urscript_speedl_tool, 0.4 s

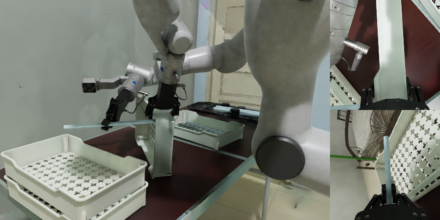R -157 226 679, -29 40 -87, -17 87 46, 10. L -11 229 761, -16 90 40, 96 5 27, 58. Camera 411, 0 26 96, 100 0 0

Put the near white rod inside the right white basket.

speedl(in_tool([0.055, -0.002, 0.029, -0.01, 0.02, -0.01]), a=5) # right
rq_move(255) # right
speedl(in_tool([0.001, 0.006, 0.000, -0.02, 0.00, 0.00]), a=5) # left
rq_move(196) # left
